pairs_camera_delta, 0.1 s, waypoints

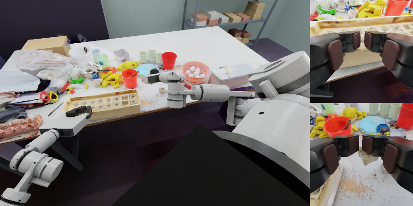R -48 -178 1006, -30 -18 94, 95 -19 27, 14. L -410 32 894, 4 -34 94, 100 1 -3, 22. Base. Head -42 48. Camera 785, -1 -67 -74

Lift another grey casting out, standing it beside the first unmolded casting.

R: position x=+6 y=+3 z=+10 grip=-1 | L: position x=+0 y=+0 z=+0 rotation rx=-0.8 ry=-0.2 rz=+0.1 grip=-1 | base forward=+0 left=+0 turn_left=+0.0 | head pan=+0.2 tilt=+0.0
